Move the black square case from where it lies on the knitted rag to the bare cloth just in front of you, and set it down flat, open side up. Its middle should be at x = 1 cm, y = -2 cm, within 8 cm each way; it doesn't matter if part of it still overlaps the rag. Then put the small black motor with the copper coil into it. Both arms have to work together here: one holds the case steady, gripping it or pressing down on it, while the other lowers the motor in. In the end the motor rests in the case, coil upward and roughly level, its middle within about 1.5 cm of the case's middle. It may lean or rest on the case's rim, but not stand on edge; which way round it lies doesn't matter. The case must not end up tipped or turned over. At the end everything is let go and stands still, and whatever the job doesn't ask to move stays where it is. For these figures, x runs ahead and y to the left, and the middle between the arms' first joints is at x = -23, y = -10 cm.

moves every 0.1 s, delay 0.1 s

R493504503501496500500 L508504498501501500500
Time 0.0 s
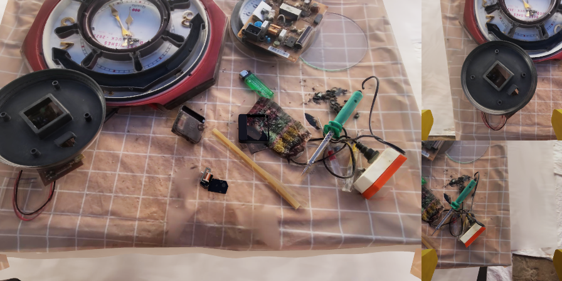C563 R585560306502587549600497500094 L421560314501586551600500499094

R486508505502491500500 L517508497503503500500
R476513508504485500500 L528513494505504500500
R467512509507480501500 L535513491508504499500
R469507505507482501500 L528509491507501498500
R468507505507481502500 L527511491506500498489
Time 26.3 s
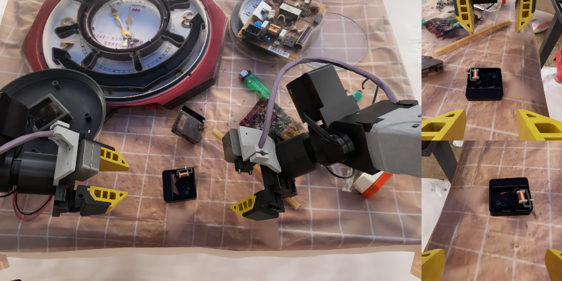C563 R507623296420558486486505599081 L465617294590543507510495401039

R497479507504499508500 L499491506504498497500
R497479507504499508500 L499491505504498497500
R497479507504499508500 L499491505503498497500
R497479507504499508500 L500491504503498497500
R497479507504499508500 L500491504503499497500
R497481507504499507500 L500491504503499497500
R497485505504499506500 L499490505504499497500
R497490505503499504500 L499491505504498497500
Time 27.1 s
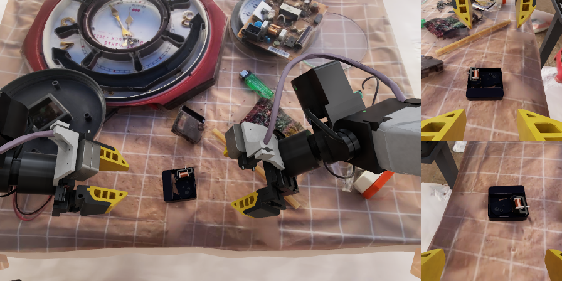C563 R507620297418555486486503599081 L465617294590543507510495401039

R498493504502499503500 L499491505504498497500
R499494504 L500491505504498497500
R499495504 L500491504503499497500
R499495504 L500491504503499497500
R499496504 L500491505503499497500
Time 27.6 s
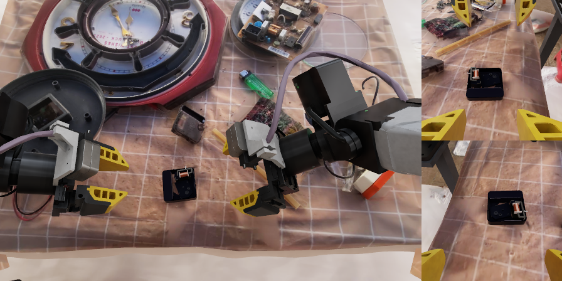C563 R506619297416553486485502599081 L465617294590543507510495401039

R499495504 L500491505504498497500
R499496504 L500491505504498497500
R499496504 L500491504503499497500
R499496504 L500491504503499497500
R499496504 L500491504503499497500
R499496504 L500491505504498497500
R499496504 L500491505504498497500
R499496504 L500491504503498497500
R499497502 L500491504503499497500
R499498501 L500491504503499497500
R499499501 L499492504503499497500
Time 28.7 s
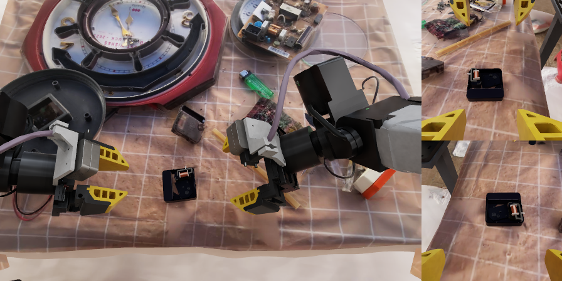C563 R506618298416553487485501599081 L465616294590543507510495401039

R499498501 L499492504503499497500
R499499501 L499493505503499498500
R499499501 L500493504503499498500
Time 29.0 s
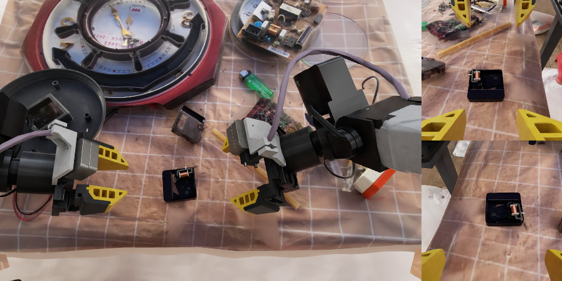C563 R506618298416553487485501599081 L465616294590542508511495401039

done
